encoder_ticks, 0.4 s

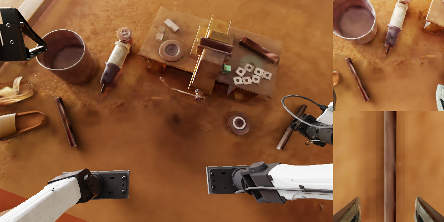R joints -65 108 40 -1 -11 -23, 171 -521 50, 32 -24 -92, -64 -77 -2, 55. L joints 13 77 98 -84 7 11, 274 271 414, 47 -2 -88, 0 -100 2, 98. Camera 82 11 650, 27 -2 -96, -4 -100 1
1312,3275,2506,2033,1924,1785,55,2198,2923,3167,1088,2129,2173,98

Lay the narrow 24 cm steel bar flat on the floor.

1321,3353,2498,2129,1939,1803,54,2198,2923,3167,1088,2129,2173,98
